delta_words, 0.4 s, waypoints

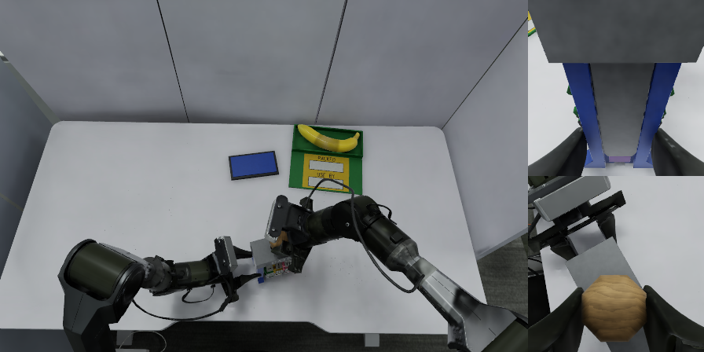R 47 748 239, -50 86 8, 21 3 98, 38. L -9 893 223, 84 49 24, 27 0 -96, 46. Camera 952, 2 89 46, 100 -2 0

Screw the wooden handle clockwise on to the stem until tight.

R left 1 up 1 tipaway 1 cw 21 close 38 L left 1 down 3 near 1 tipnear 1 tipleft 1 close 46
